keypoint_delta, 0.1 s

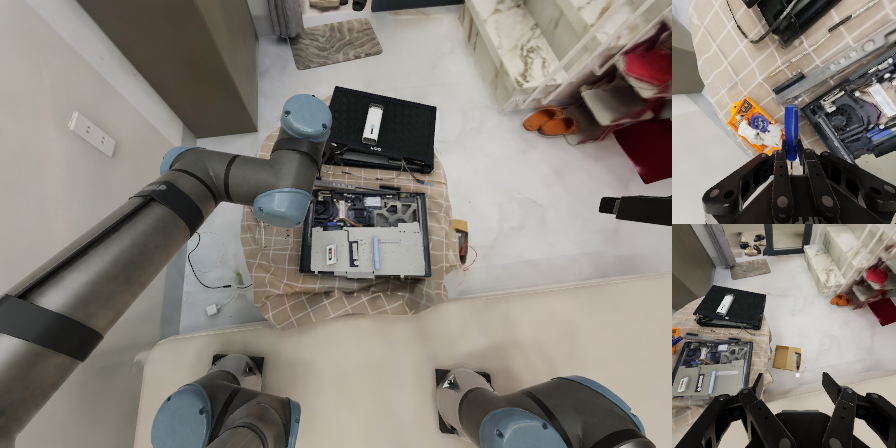R 400 303 124, 3 88 48, 100 -1 -6, 88. L -139 572 276, -29 96 5, 75 26 -61, 20. Camera 628, -3 95 32, 100 3 0

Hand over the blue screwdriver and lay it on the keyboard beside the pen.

L500496501485494512514505488
